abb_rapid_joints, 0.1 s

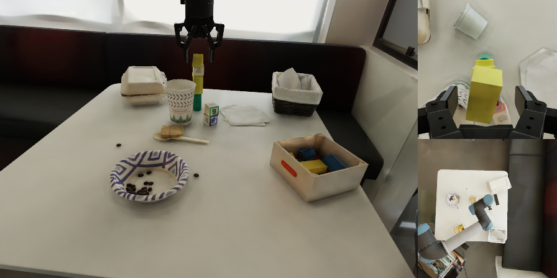R joints -211 -60 81 -111 -90 17, 651 -232 171, 0 0 -100, -74 -67 0, 58. Camera 226 386 355, 45 -72 -52, -84 -54 3
MoveAbsJ [-210.7,-60.2,81.1,-110.9,-90.1,17.4], vmax, fine, tool0;
g_MoveTo 57.8;

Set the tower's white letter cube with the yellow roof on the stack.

MoveAbsJ [-210.5,-59.9,81.6,-111.6,-90.2,17.4], vmax, fine, tool0;
